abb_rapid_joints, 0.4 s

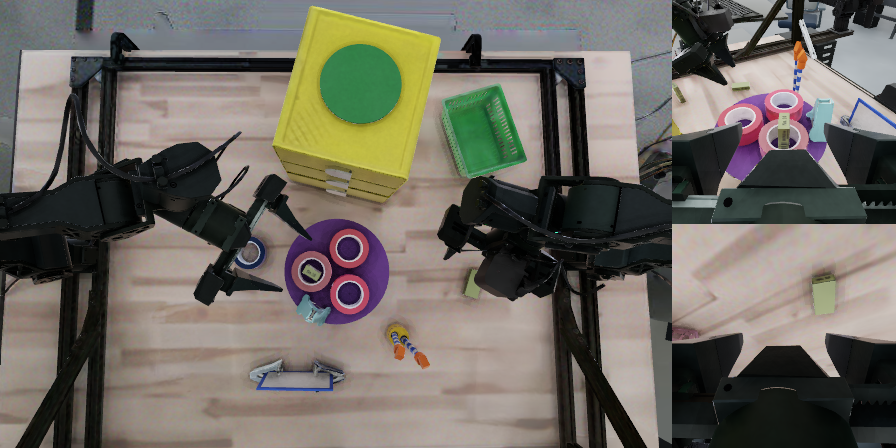R joints -13 72 41 -50 -26 -71, -22 -231 86, -39 25 -88, -51 -86 -2, 78. L joints 15 84 41 12 42 -159, -10 61 178, -48 -80 -36, -86 51 1, 78. Camera 1 3 699, 8 -2 -100, 0 -100 2
T_ROB_R: MoveAbsJ [-13.1,72.3,41.1,-49.6,-25.6,-70.6], vmax, fine, tool0;
T_ROB_R: g_MoveTo 78.4;
T_ROB_L: MoveAbsJ [15.5,84.0,40.9,12.4,42.2,-159.2], vmax, fine, tool0;
T_ROB_L: g_MoveTo 78.4;

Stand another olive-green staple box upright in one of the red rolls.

T_ROB_R: MoveAbsJ [-16.4,73.9,29.1,-44.0,-28.2,-85.6], vmax, fine, tool0;
T_ROB_R: g_MoveTo 79.0;
T_ROB_L: g_MoveTo 79.0;
